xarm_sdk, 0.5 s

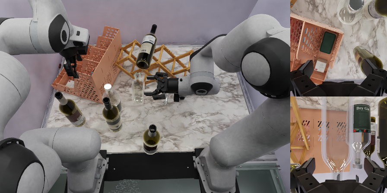R 332 15 175, 16 96 -21, -99 17 -1, 85. L 334 310 315, 1 0 -100, -100 0 -1, 85. Camera -165 40 935, 50 -2 -87, -2 -100 1
right.set_servo_cartesian([331.9, 15.3, 175.2, -177.9, 77.8, -97.5])
right.set_gripper_position(848)
left.set_servo_cartesian([334.2, 309.8, 314.8, -179.5, 0.0, -90.3])
left.set_gripper_position(850)

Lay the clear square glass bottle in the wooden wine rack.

right.set_servo_cartesian([342.1, 48.0, 159.6, -180.1, 76.9, -100.4])
right.set_gripper_position(849)
